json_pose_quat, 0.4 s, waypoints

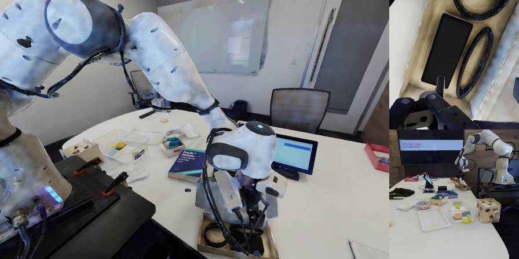R 331 -579 115, 1 -2 -100, 77 64 -1, 73. Camera -49 -613 633, 76 47 -46, 51 -86 -2
{"arm": {"position": [0.331, -0.579, 0.115], "rotation": [0.008, 0.425, 0.905, -0.007], "gripper": 0.073}}

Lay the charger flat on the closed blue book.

{"arm": {"position": [0.304, -0.598, 0.111], "rotation": [0.000, 0.565, 0.825, -0.001], "gripper": 0.066}}
